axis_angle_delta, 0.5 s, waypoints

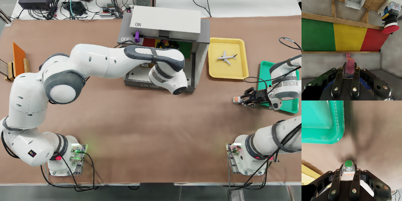R 288 -550 21, 12 54 -83, -98 22 0, 37. L 554 -53 285, 97 14 -19, -14 99 0, 28. Camera -88 16 1042, 35 1 -94, 0 -100 -1

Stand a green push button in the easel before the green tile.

right position: 0.1 0.0 0.0; rotation: 0.43 -0.35 0.83 0.1; gripper: 0.0
left position: 0.0 0.0 -0.4; rotation: -0.01 1.00 0.03 0.6; gripper: 5.2
